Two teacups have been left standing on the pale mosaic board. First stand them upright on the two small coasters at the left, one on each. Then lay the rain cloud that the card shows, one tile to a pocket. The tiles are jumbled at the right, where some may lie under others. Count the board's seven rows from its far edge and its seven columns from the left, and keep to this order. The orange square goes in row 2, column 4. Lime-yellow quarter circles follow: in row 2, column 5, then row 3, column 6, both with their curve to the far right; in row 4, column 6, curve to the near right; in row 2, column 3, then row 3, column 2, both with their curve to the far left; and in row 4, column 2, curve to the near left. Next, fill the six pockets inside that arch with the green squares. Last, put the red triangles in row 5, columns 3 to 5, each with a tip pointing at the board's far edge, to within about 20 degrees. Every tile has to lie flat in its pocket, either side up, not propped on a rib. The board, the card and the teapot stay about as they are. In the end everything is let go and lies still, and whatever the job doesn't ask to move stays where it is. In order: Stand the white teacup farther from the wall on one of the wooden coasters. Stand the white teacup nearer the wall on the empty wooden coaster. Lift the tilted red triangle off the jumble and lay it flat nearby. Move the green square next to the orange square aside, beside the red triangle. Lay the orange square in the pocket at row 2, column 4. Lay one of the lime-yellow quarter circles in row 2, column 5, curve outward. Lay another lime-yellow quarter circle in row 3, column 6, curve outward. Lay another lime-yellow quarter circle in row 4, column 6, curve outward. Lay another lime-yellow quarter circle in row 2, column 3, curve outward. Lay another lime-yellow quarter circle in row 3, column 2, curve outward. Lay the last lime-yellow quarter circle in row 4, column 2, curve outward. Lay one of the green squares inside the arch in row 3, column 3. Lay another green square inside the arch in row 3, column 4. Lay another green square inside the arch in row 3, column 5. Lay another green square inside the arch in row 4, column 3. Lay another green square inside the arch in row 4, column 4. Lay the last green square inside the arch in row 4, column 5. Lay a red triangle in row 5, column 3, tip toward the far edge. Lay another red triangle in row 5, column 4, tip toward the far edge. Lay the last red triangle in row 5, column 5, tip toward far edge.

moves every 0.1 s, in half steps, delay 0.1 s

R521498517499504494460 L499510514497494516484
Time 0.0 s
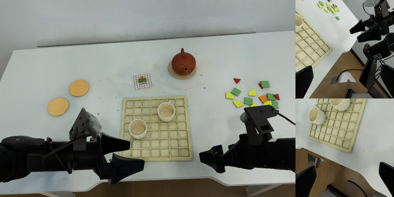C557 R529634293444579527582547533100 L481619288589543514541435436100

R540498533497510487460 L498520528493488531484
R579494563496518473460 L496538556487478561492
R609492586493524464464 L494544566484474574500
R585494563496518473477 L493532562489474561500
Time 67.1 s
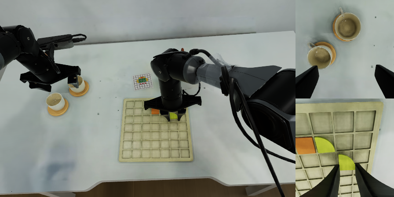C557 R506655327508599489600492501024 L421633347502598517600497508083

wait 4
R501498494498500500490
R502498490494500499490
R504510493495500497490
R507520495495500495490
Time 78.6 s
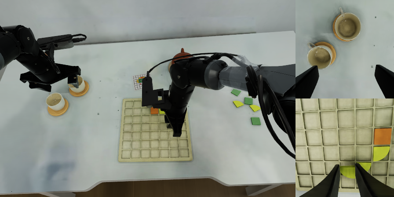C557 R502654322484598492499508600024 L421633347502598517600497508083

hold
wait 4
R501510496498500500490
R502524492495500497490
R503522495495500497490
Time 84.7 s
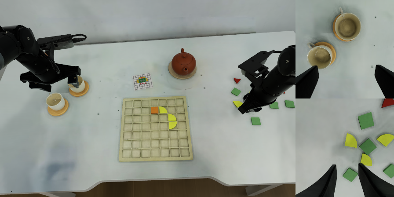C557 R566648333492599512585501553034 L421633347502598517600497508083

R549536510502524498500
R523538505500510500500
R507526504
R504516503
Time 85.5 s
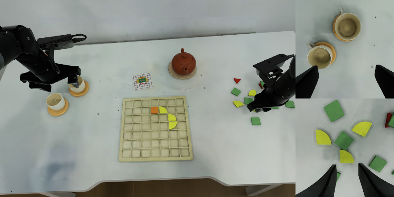C557 R575653335495599514591499541034 L421633347502598517600497508083

hold
hold
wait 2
R500510502498502500500
R500520502
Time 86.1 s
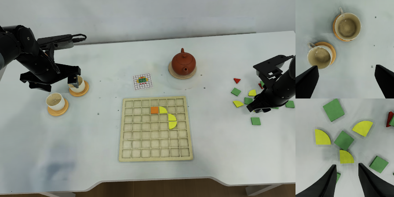C557 R575654335494599513591500541034 L421633347502598517600497508083

R499524504
R499522506500500502500
R497518505
R497514504
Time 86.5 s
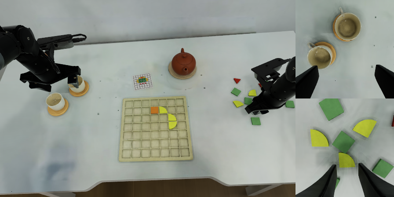C557 R575658335494599512591500541034 L421633347502598517600497508083

R499506504
R499502504
hold
hold
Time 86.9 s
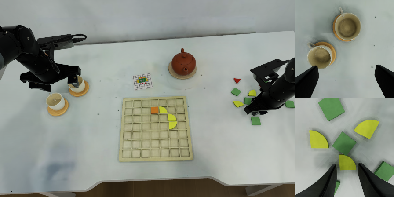C557 R574659335494599512591501541034 L421632347502598517600497508083

R500502502500500500478
R500500502500500500478
R500500500500500500489
R500502500498500500489
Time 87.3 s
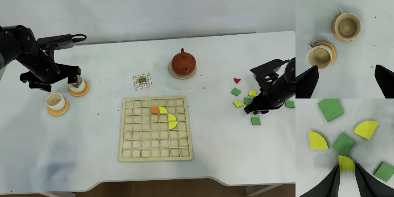C557 R574659336494599513591501541024 L421632347502598517600497508083

R500500500498500500489
hold
R497478495
R496456491
R456440495498482498490
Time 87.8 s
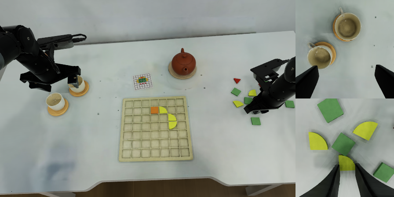C557 R574659336493599512592501540024 L421632347502598517600497508083

R418432499499466496490
R379450503498450491490
R359470501496446489490
R352482502497444487490
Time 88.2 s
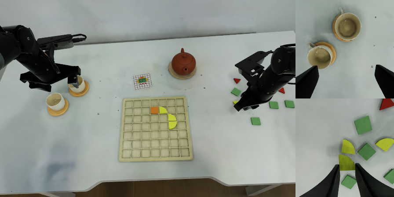C557 R560651336493599509582500557024 L421632347502598517600497508083

R352488502497442485490
R352490502499442485490
R354490502499442485490
R354490504501442486490
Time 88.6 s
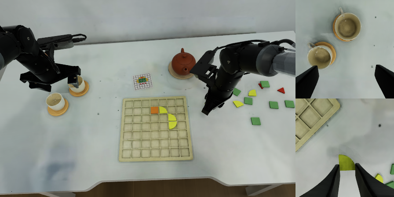C557 R534650337497600507559496581024 L421632347502598517600497508083

R354488504501442486490
R356488505503442484490
R358488503503440484490
R373490502505446487490
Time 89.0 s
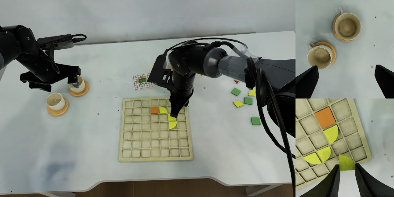C557 R508650338501600507530493595024 L421632347502598517600497508083

R387492501504452489490
R418504501504462491490
R440516502504470491490
R471518504504484493490
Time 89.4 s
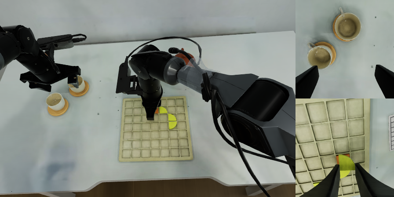C557 R488652338503600509504491600024 L421632347502598517600497508083

R489516504503492496490
R499502504
R501492506
R501490504
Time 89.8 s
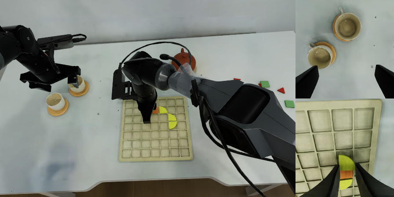C557 R486656338505600509499491600024 L421632347502598517600497508083

R501490504
R501490504
R501490504
R501490504
R501490504
R500492502
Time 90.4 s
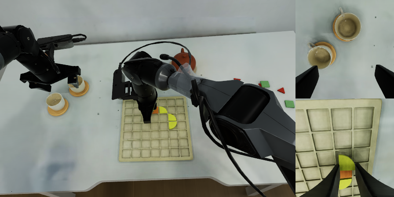C557 R486656338505599509498491600024 L421632347502598517600497508083

R500494502
R500496500
hold
hold
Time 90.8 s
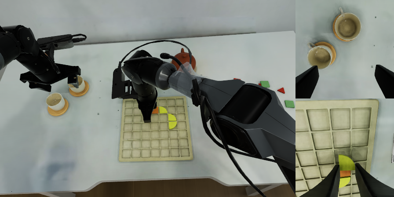C557 R486655339505599510498490599024 L421632347502598517600497508083

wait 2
R498512498498500500490
R497522495496500499490
R497520495
R497518495
R496512497
R496510497
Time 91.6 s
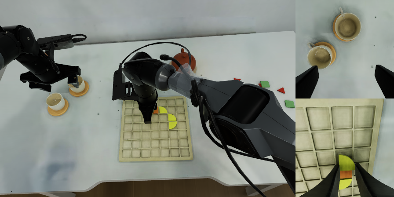C557 R487656338506599509498491600024 L421632347502598517600497508083

R496506497
R496502499
R491502492497500504490
R484502487492500507490
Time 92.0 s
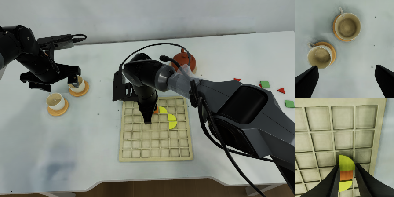C557 R486657338506599509498491600024 L421632347502598517600497508083

R486498489494500507490
R489496492497500505490
R496496497
R498496498
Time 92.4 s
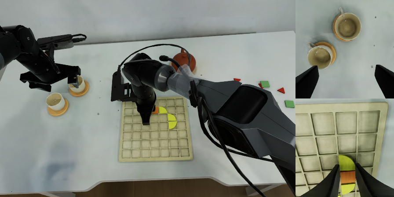C557 R485657337503600507498493600024 L421632347502598517600497508083

R498496498
R498496498
R498496498
R498496498
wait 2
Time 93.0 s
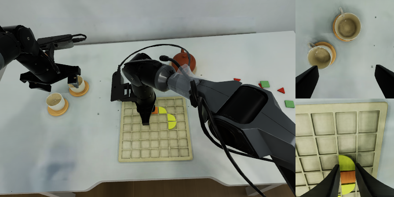C557 R484657337502600506498494600024 L421632347502598517600497508083

hold
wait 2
R500500500500500500514
R500500500500500500512
R502500500500500500507
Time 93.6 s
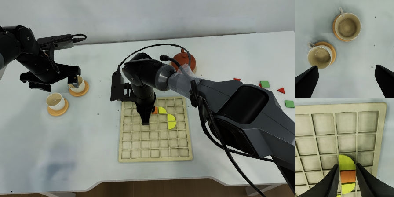C557 R484657337502600506498494600030 L421632347502598517600497508083

hold
hold
hold
R505476503
R511454504
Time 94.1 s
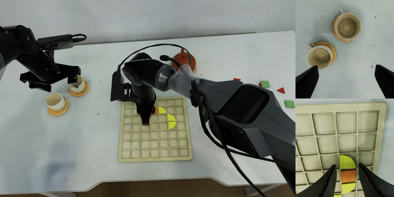C557 R484657337502600506498494600034 L421632347502598517600497508083

R542452505498538502500
R569460504497576505500
R597482506496608509500
R609496508498620512500
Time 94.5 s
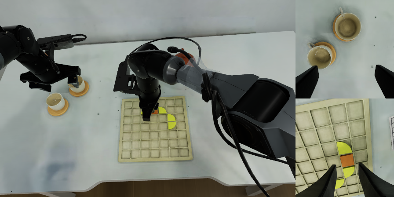C557 R490649336501600506520494598034 L421632347502598517600497508083

R608502512501622513500
R605502514503620513500
R605500514508620512500
R605500514510620512500
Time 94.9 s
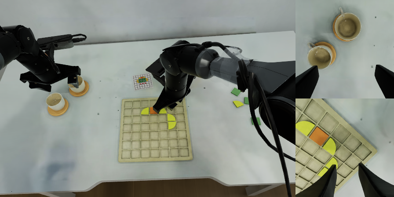C557 R508649337500600507577496564034 L421632347502598517600497508083

R605500514510620510500
R607500516513620507500
R611500515514620503500
R611500515514618501500
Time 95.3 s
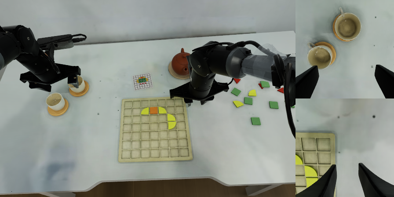C557 R525649338502599512600498500034 L421632347502598517600497508083

R614500512515618499500
R616500510513618497500
R613504507511614494500
R609508506510608492500
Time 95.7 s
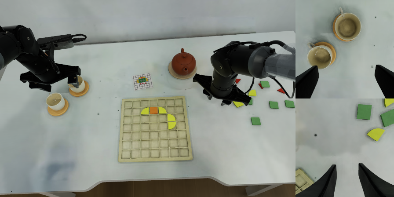C557 R543648340511598515578500438034 L421632347502598517600497508083

R589518506508586491500
R571528503504566491500
R547534498500538492500
R531534496497518493500
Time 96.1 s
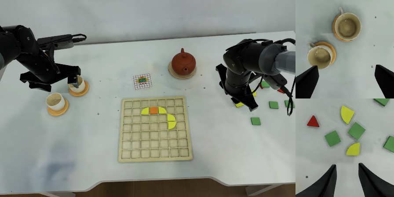C557 R555650342520597514541505409034 L421632347502598517600497508083

R521524496497506495500
R515518499
R513512499
R513510499
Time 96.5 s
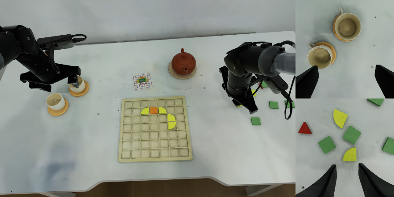C557 R557652342521597512537504407034 L421632347502598517600497508083

R513510497497502495500
R513510497497502495500
R511508498
R507504497
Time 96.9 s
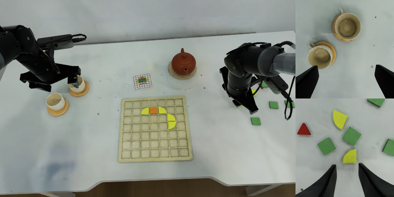C557 R557653342522597512537503407034 L421632347502598517600497508083

R505502497
hold
hold
R502510498
R505520497496502497500
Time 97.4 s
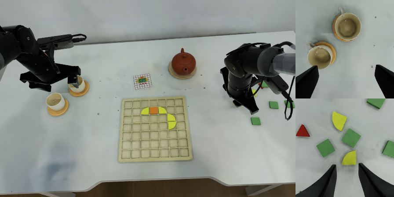C557 R558654342522597512537503407034 L421632347502598517600497508083

R506524499
R506524501499500496500
R503518505
R500514508
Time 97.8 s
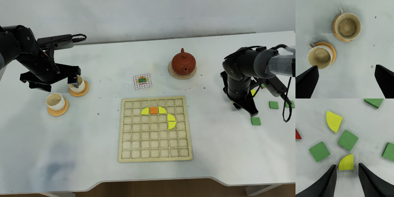C557 R559658341525596509536499407034 L421632347502598517600497508083

R496508507
R497504505
R497502505
R497500505
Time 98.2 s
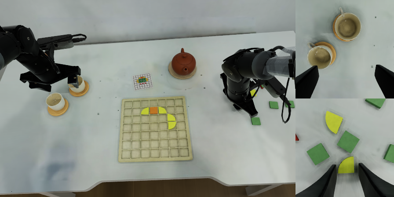C557 R560659341526596509536499407034 L421632347502598517600497508083

R495500505
R495500505
R497500505
R497500504
hold
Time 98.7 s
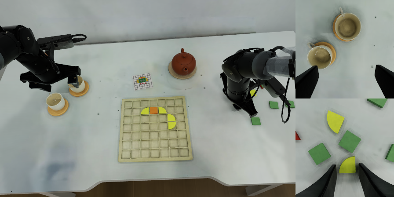C557 R560659342525596510536500407034 L421632347502598517600497508083

hold
hold
R500500500500500500478
R500500500500500498478
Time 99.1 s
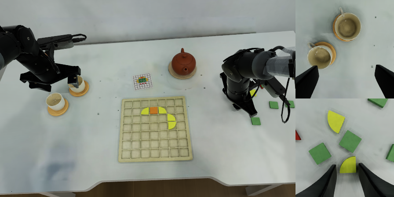C557 R559659342525596510536500407029 L421632347502598517600497508083

R500500500500500498488
R498500500500500500489
R498500500500500500489
R498500500500500500489
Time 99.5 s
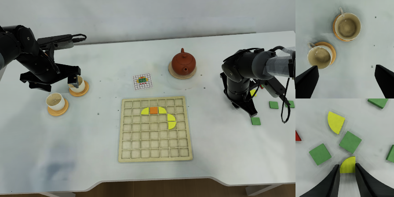C557 R560659342526596510536500407024 L421632347502598517600497508083

R491476496
R487450493498498502490
R441438488497480505490
R395436482498460510490
R354456477499442514490
R335474476496434518490
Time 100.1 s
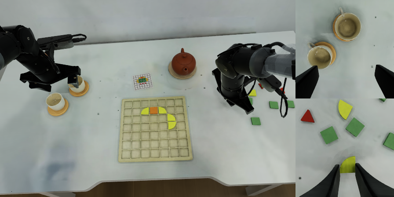C557 R550652340522597513548501412024 L421632347502598517600497508083

R332484473494432517490
R330486473492432517490
R330492471490430516490
R331494469489430514490
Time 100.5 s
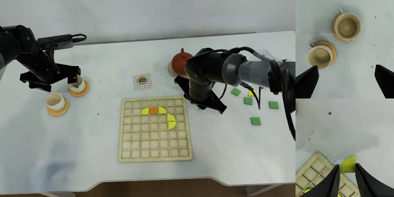C557 R522649336507598516578505437024 L421632347502598517600497508083

R333494467487430512490
R333492467485430511490
R347492468486436509490
R360494467486440509490
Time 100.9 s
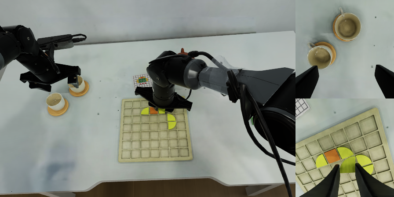C557 R494649332495599510596508472024 L421632347502598517600497508083

R392508471489452506490
R417520476489460504490
R452524484491476502490
R476522489495490503490
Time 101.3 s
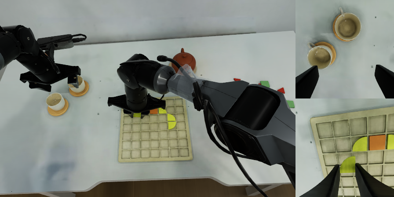C557 R476652329490599503599510497024 L421632347502598517600497508083

R489508494
R491498496
R491496496
R491496496
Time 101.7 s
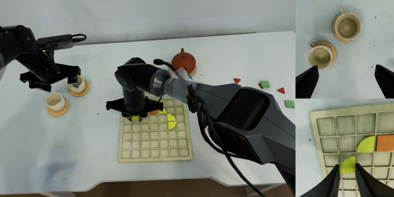C557 R475655328491600501600509499024 L421632347502598517600497508083

R491496496
R492496498
R494496499
R496496499
hold
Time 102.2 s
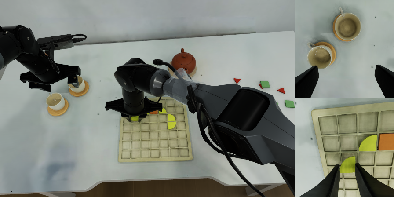C557 R474655328490599500599510499024 L421632347502598517600497508083

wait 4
R500510500498498498490
R503520496496496497490
R503520495
R505516495
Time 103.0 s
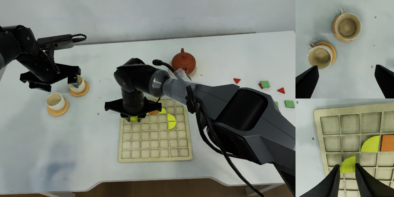C557 R474655328489599500599511501024 L421632347502598517600497508083

R505510497
R505508497
R504508499
R504508499
R511506506503502495490
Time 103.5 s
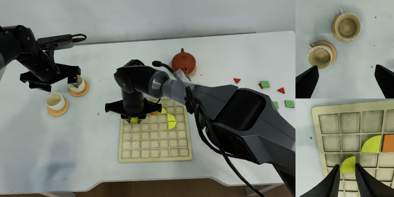C557 R474656327490599499599510501024 L421632347502598517600497508083

R517504516508502493490
R513500515508502493490
R512496513507502495490
R508496510
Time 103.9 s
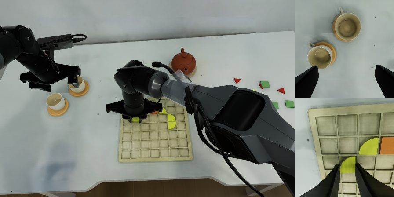C557 R475657328492600501600508502024 L421632347502598517600497508083

R505496507
R505496507
R505496507
R505496507
R505496507
R505496505
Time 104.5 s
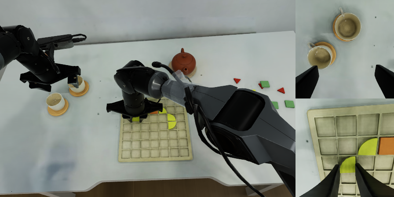C557 R475657329492600502600508501024 L421632347502598517600497508083

R503496505
R502498502
hold
hold
